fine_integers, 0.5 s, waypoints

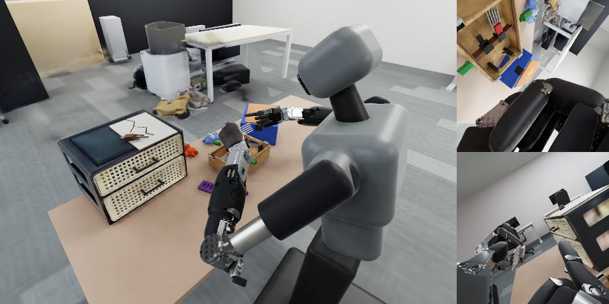R 372 -99 254, 34 92 21, 84 -19 -50, 59, tips 23 4 163, 10 75 151, -2 34 79, -16 33 80, -26 24 71. L 352 16 233, 52 -75 -40, 60 -1 80, 19, tips -24 28 160, -10 56 147, 2 34 81, 17 33 81, 27 23 72. Camera -56 613 679, 49 -64 -59, -80 -61 0
37167,-9914,25386,-13755,-4834,-11489,5920,2254,364,16322,985,7524,15124,-193,3398,7939,-1615,3330,7989,-2569,2432,7128,35223,1622,23312,16826,10505,649,1947,-2352,2785,15963,-1017,5607,14709,156,3385,8098,1699,3256,8059,2655,2333,7182

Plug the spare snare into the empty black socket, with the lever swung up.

32623,-5251,23056,-14335,-3483,-11474,6412,2254,376,16322,984,7515,15124,-193,3398,7939,-1615,3330,7988,-2569,2433,7125,35223,1622,23312,16821,10485,649,0,-2351,2776,15967,-1016,5554,14695,155,3387,8093,1699,3256,8059,2655,2333,7182
